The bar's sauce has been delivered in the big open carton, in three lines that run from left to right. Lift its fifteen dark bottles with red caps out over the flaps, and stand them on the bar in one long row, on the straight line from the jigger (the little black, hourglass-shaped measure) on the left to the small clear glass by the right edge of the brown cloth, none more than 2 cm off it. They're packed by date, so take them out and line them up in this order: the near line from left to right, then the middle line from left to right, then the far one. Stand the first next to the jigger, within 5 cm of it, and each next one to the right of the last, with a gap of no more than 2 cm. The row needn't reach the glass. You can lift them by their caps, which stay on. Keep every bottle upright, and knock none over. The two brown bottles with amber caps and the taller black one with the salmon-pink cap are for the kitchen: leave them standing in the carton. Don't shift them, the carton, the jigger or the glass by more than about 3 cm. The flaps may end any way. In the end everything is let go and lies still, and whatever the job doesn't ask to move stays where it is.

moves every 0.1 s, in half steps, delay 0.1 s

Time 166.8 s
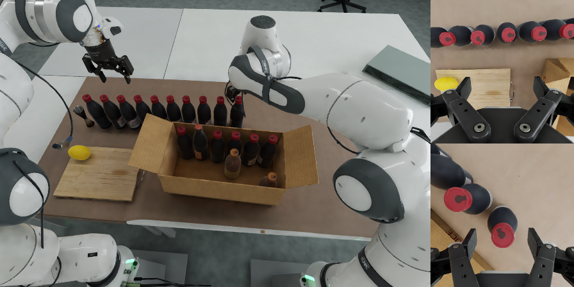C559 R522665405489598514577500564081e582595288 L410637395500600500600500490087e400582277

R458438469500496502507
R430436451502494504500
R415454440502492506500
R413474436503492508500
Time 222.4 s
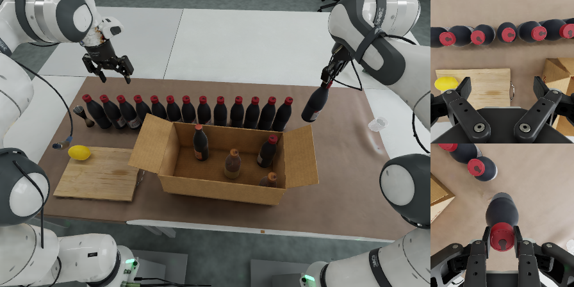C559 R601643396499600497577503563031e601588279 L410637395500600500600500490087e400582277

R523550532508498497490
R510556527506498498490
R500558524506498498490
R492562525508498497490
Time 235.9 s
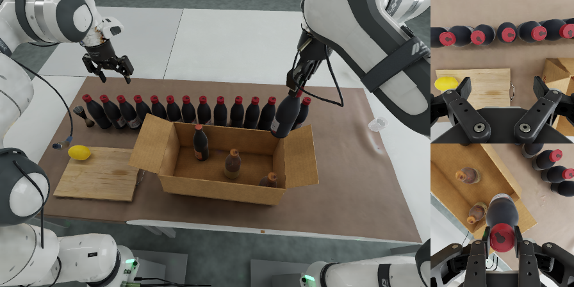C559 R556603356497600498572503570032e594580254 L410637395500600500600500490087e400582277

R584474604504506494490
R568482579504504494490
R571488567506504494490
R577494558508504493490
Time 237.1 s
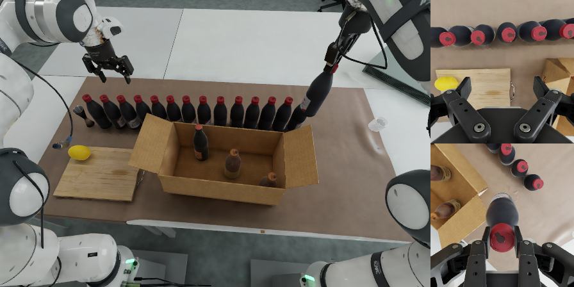C559 R586607377496600496574505568032e598584272 L410637395500600500600500490087e400582277

R591538537507506491490
R578532530507506491490
R578538530507504491490
R578542530508504493490
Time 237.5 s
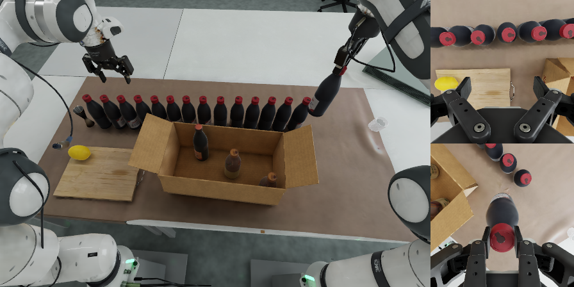C559 R596613381497600497574505567032e600584272 L410637395500600500600500490087e400582277

R585548532508504493490
R572538525506504494490
R570544525506504494490
R566548529506504494490
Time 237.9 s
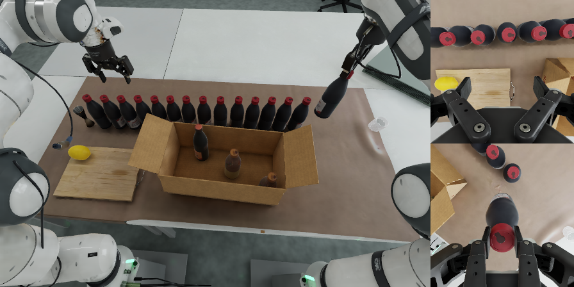C559 R606620384497600497575504566032e602584272 L410637395500600500600500490087e400582277

R569558535508504493490
R558548530506502494490
R557554534506502494490
R553558538506502494490
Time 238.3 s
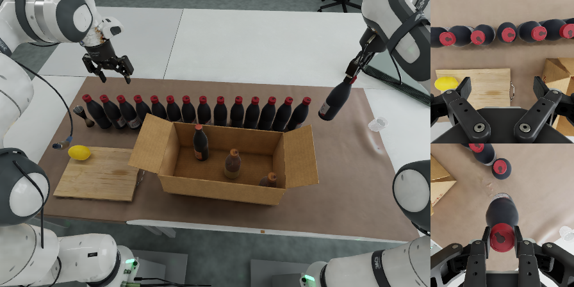C559 R614629387497600497575504565032e604585274 L410637395500600500600500490087e400582277

R553566544506502494490
R545554537506502494490
R537558539506502494490
R529564542506502494490
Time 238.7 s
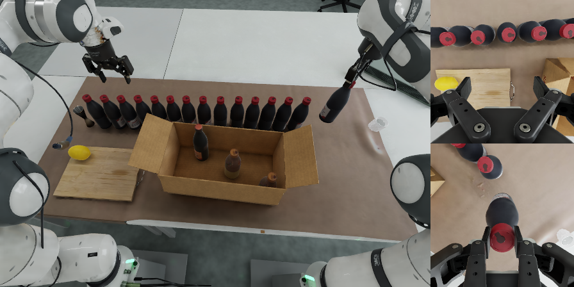C559 R619639392497600497576504565032e605587277 L410637395500600500600500490087e400582277

R526572546506502494490
R523558538506502494490
R513562537506502494490
R503564534506502494490
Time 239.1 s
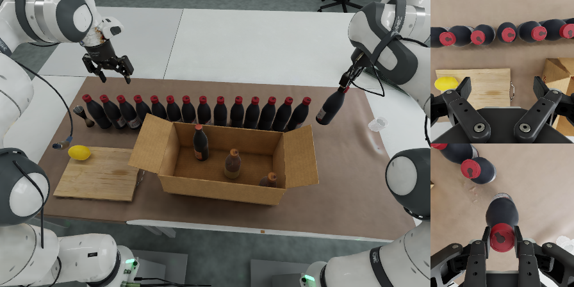C559 R620650397497600497576504565032e605589280 L410637395500600500600500490087e400582277

R493570535506502494490
R490556527506502494490
R482550521506502494490
R479542514506504494490
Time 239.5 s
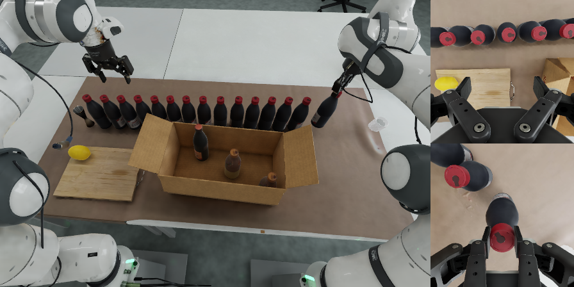C559 R618660401497600497575504565032e605590283 L410637395500600500600500490087e400582277

R479536510506506494490
R481530507506506494490
R484524507506504494490
R488518507508504493490
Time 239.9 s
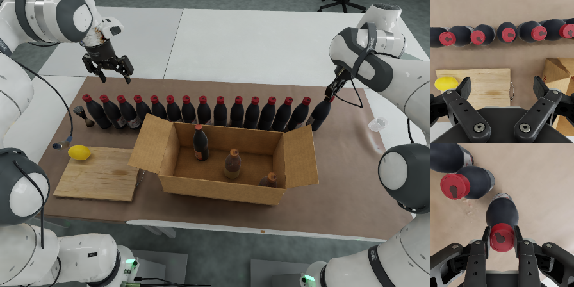C559 R615667401497600497576504565032e605590284 L410637395500600500600500490087e400582277

R490514507508504493490
R492512507508506493490
R492510505506506494490
R490510505506504494490
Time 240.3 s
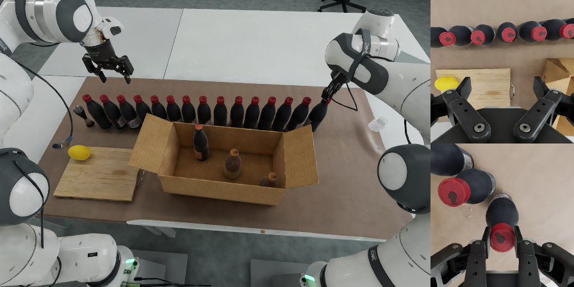C559 R614670401497600497576504565032e604590284 L410637395500600500600500490087e400582277

R492506505506504494490
R494502506506504494490
R498498506506504494490
R498496506506504494490
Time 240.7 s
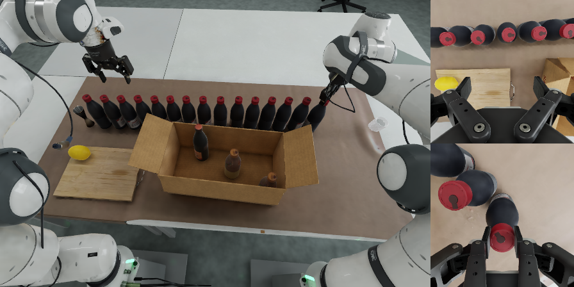C559 R613671401497600497576504565032e604590284 L410637395500600500600500490087e400582277

R498496506506504494490
R498496506506504494490
R500496504506504494490
R504496502504502494490
R506496498502502494490
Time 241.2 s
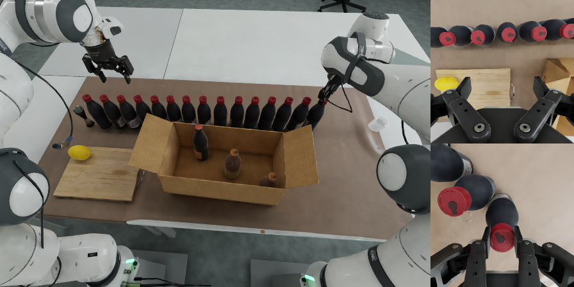C559 R612671403498600499577502564032e604590284 L410637395500600500600500490087e400582277

R506496494
R506496494
R504496494
R502496496
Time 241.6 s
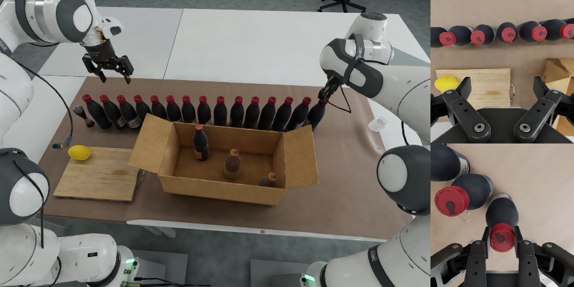C559 R613671402500600499577500564032e604590283 L410637395500600500600500490087e400582277

hold
hold
hold
hold
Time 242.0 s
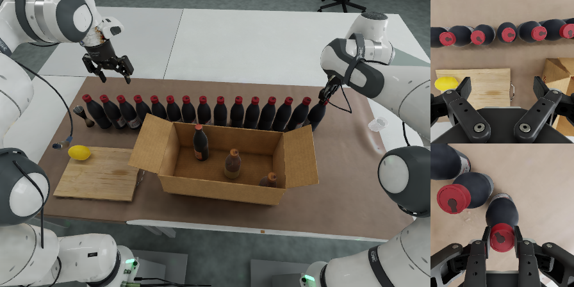C559 R613671402500600500577500564032e604590283 L410637395500600500600500490087e400582277

R500500502500500500540
R500500502500500500540
R500492502500500500540
R500486502500500500540
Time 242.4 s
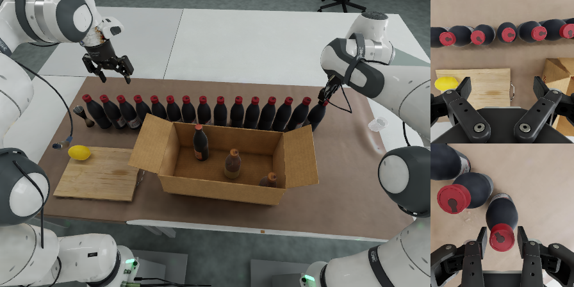C559 R613669402500600500577500564055e604589282 L410637395500600500600500490087e400582277

R502468500498500500533
R506450498498500500519
R521426482496500500506
R536410469
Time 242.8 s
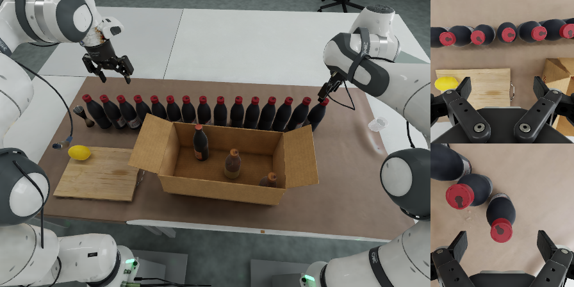C559 R613662402501600502577498564088e604588280 L410637395500600500600500490087e400582277

R555404454
R568406443494498502500
R572420440494496502500
R568434443494494504500
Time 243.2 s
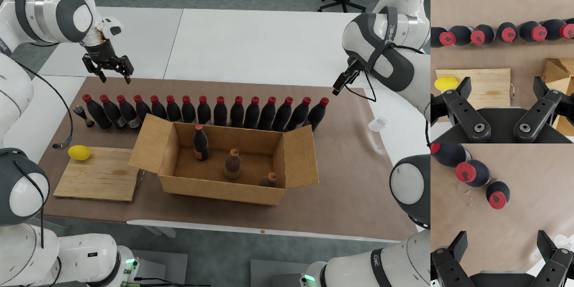C559 R622645394502600502579498562088e604585274 L410637395500600500600500490087e400582277

R555452454496494504500
R541466463496494504500
R522486478494494504500
R507500489494492504500
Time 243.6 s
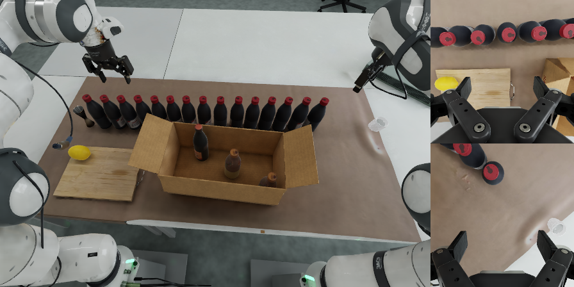C559 R630637387502600502579497561088e605583270 L410637395500600500600500490087e400582277

R500510498494492504500
R498512500494492504500
R498514500494494504500
R498512500494494504500
